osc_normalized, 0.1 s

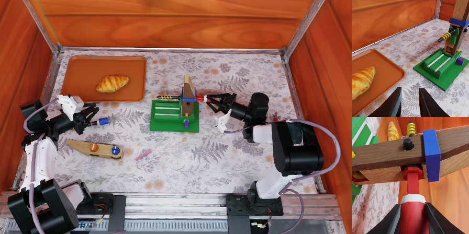R 362 -144 159, 48 87 -11, 19 2 98, 27. L 288 269 211, 65 -72 -25, -74 -67 0, 16. Camera -146 5 957, 48 -2 -88, 0 -100 3

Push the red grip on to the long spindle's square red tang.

[-0.001, -0.002, 0.002, 0.000, 0.000, 0.000, 1.00, 0.000, 0.000, 0.000, 0.000, 0.000, 0.000, 0.65]
